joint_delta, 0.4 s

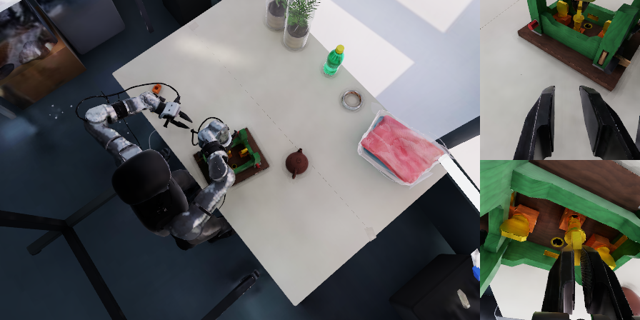R joints -105 -3 94 25 26 63 72, 280 30 81, 5 -17 -98, 96 27 1, 7. L joints 27 84 6 -9 -55 -7 -51, 221 197 101, 44 -76 -49, -87 -50 0, 23. Camera 107 -282 1257, 15 21 -97, 79 -61 -1

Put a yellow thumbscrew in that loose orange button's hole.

R488507498504502506508493 L500500500500500500500501
